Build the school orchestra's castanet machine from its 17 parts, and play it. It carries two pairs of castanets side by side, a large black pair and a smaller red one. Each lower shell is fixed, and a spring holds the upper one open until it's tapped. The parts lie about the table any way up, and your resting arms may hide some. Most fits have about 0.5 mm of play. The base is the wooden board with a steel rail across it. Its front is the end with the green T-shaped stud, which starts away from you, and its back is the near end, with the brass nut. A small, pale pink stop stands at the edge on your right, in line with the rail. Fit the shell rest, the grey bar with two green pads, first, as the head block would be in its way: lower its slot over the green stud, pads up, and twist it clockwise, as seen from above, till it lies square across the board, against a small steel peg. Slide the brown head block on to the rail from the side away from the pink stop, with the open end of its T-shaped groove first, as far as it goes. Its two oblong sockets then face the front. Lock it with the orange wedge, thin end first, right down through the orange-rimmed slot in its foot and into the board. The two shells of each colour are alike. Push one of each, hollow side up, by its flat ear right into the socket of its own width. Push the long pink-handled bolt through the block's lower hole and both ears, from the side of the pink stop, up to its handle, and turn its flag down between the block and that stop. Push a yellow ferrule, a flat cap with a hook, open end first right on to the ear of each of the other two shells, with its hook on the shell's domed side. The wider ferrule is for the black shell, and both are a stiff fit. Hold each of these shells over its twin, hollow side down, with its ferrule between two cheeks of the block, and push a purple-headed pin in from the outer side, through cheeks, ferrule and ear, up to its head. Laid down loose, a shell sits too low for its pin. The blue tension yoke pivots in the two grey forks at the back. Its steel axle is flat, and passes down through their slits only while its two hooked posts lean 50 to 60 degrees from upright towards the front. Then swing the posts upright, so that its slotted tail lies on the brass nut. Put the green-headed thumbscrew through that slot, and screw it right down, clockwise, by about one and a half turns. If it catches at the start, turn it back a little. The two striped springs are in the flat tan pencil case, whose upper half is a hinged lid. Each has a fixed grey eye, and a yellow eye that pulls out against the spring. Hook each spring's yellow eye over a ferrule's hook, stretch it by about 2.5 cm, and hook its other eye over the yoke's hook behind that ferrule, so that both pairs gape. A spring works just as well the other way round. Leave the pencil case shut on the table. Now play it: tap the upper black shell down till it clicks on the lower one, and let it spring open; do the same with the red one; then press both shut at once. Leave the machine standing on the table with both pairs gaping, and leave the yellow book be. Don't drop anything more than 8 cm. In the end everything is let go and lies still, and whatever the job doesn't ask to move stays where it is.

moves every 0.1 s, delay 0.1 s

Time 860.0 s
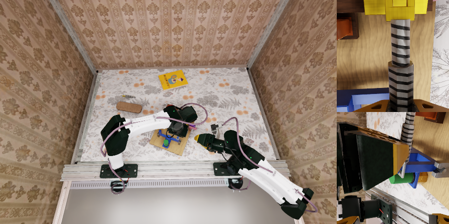C560 R528701324415536538540592503047 L508713340515598513592491462014

L500501499500500500526
L502499501500500499515
L506495507502499496500
L507495509502499496500
L507495509502499496500
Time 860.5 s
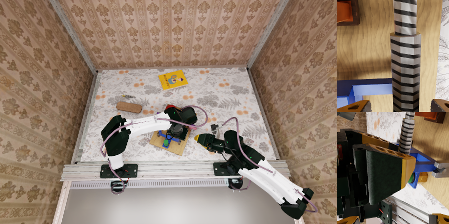C560 R528701324415536538540592503047 L507715338511599510592494461039

L508493510502499495500
L508493510502499495500
L508494510502499495500
L508493510503499495500
L508494510503499495500
L508493510503499495500
L509493510502499495500
L509492510503499495500
L509492510503499495500
L509492510503499495500
L509492510503499495500
L509492510503499495500
L509492510502500495500
L509490509502500495500
L508488507502500495500
L507480506502500495500
L506471505502500495500
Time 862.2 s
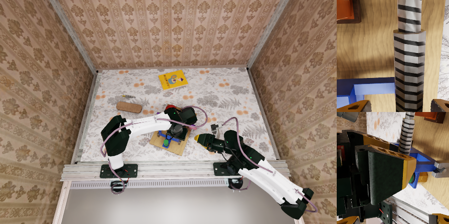C560 R528701324415536538540592503047 L506715338511599510592494462039

L501464509503497496500
L493462511503494497500
L481471519503487500500
L473479528504482502500
L468488536505477503500
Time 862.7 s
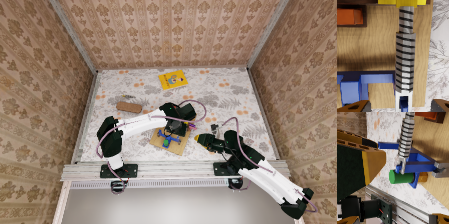C560 R528701324415536538540592503047 L505705340515598513594490467039

L466491541507475503500
L476492531506481502500
L474494531507481503500
L471496532507480503500
L476496527506483503500
